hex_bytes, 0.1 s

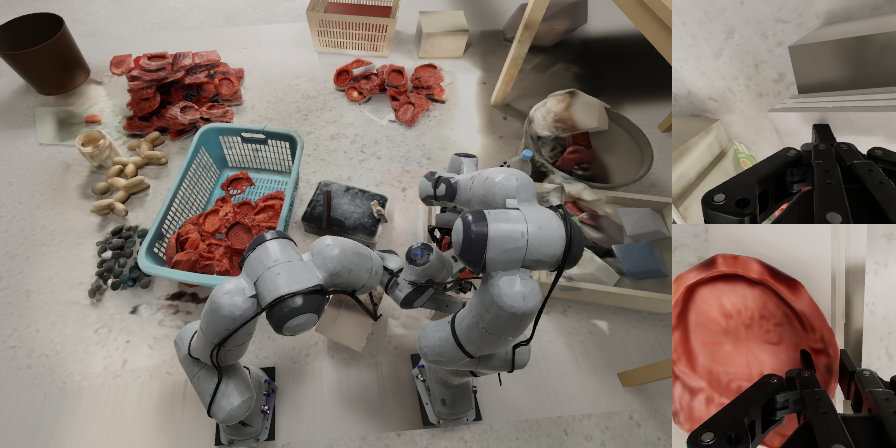R 338 1122 587, -4 89 -45, -99 3 16, 22. L 356 1110 437, 51 86 6, -81 46 36, 0. Camera 1248, -2 85 53, 100 3 0

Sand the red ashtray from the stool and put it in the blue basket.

79C8017E5800800800FEC800800800800800800FF8
